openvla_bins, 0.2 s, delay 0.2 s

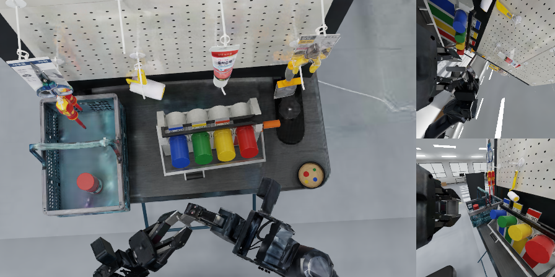R -27 167 1299, -77 -23 60, 48 42 77, 34. L -61 190 1305, 76 -64 -12, 45 64 -63, 41. Camera 1603, 0 -22 -97

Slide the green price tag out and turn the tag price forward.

128 128 128 128 128 128 58 127 128 128 128 128 128 0
